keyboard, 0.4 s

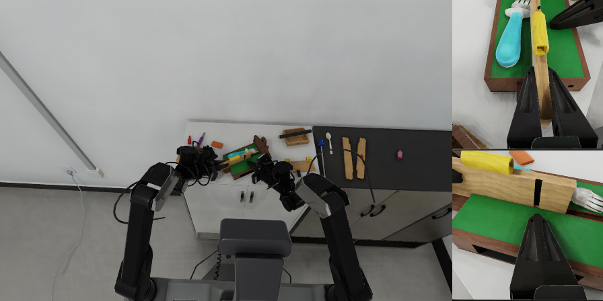R 95 885 537, -65 25 72, 74 0 67, 0. L -2 870 526, 85 34 41, 44 -1 -90, 10. Camera 927, 0 83 56, 100 0 0

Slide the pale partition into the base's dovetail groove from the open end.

R> w1 L> d11 w5 x3
